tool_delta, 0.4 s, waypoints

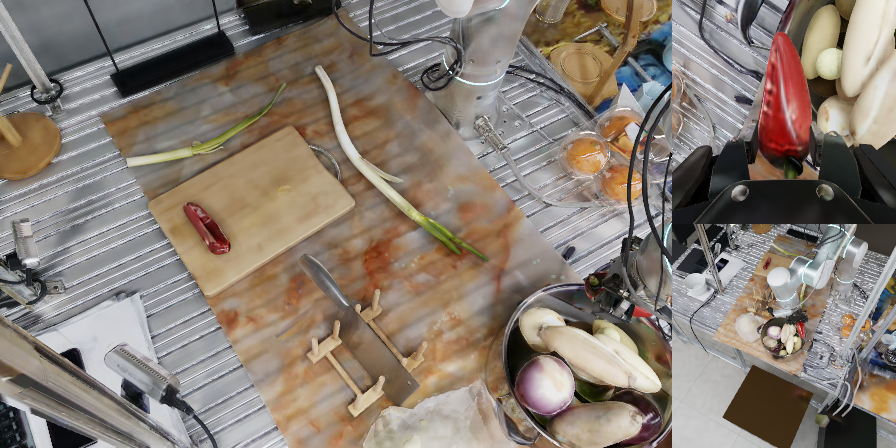R 432 803 306, 14 96 23, -49 27 -83, 43. Camera 990, 2 89 45, 100 -2 0

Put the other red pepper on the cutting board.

R499497469499501500460
